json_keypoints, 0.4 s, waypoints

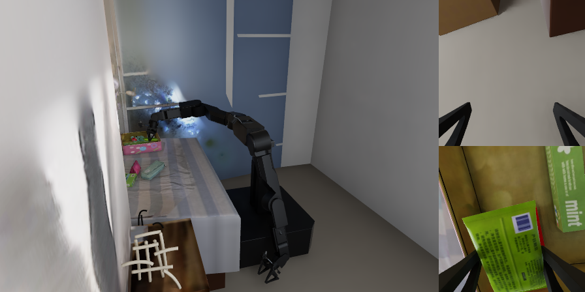R 700 -461 86, 30 15 -94, -14 -97 -19, 67. L 156 455 -492, 79 20 -58, 0 -95 -32, 99. Base. Camera 719 1546 796, -25 -90 -37, -96 27 0
{"right": {"points": [664.2, -478.7, 199.7, 705.6, -418.9, 94.8, 693.8, -503.4, 78.0]}, "left": {"points": [61.7, 430.9, -421.8, 156.3, 398.4, -510.9, 156.3, 511.2, -472.3]}, "base": [0.0, 0.0, 0.000]}

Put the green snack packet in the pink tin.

{"right": {"points": [663.9, -478.2, 185.1, 701.8, -438.1, 76.0, 695.6, -483.3, 67.2]}, "left": {"points": [61.4, 430.9, -421.7, 156.1, 398.4, -510.8, 156.0, 511.3, -472.3]}}
